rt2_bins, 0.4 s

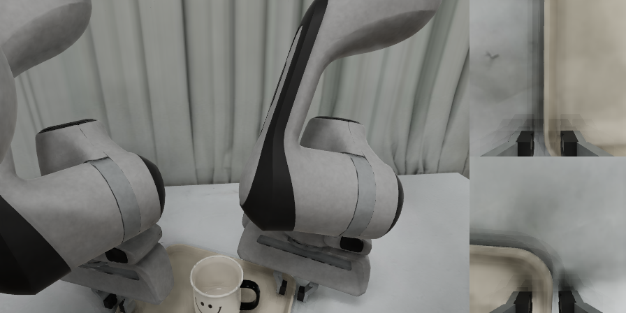R 250 -79 17, -14 18 -97, -38 -92 -11, 21. L 246 199 20, -9 -8 -99, -41 -91 11, 21. Camera -93 44 421, 90 -7 -42, -8 -100 0

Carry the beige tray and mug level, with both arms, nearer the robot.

0 127 127 153 127 130 129 143 129 128 155 129 127 129 144
